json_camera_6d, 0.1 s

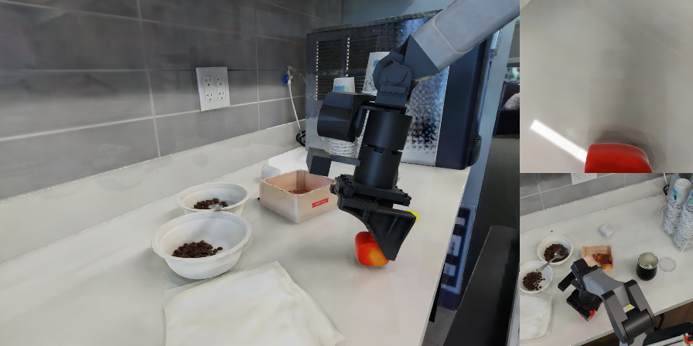R 194 109 447, -17 96 23, 10 -21 97, 52. Camera 280, -4 -95 -31
{"arm": {"position": [0.194, 0.109, 0.447], "rotation": [-0.981, -0.184, 0.061, 0.100, -0.212, 0.972], "gripper": 0.052}}

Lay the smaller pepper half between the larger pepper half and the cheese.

{"arm": {"position": [0.185, 0.094, 0.447], "rotation": [-0.971, -0.236, 0.045, 0.103, -0.237, 0.966], "gripper": 0.052}}
